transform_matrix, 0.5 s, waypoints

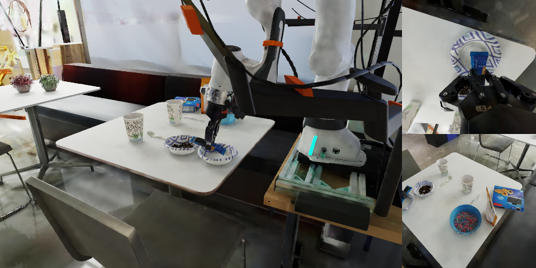R 343 197 60, 17 4 -98, -22 98 0, 40. Camera -62 979 464, 46 -81 -38, -87 -49 0
matrix: -0.960 -0.221 0.169 0.343 -0.218 0.975 0.040 0.197 -0.174 0.002 -0.985 0.060; gripper: 0.040

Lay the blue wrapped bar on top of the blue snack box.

matrix: -0.912 -0.367 0.183 0.358 -0.370 0.929 0.020 0.171 -0.177 -0.049 -0.983 0.180; gripper: 0.000
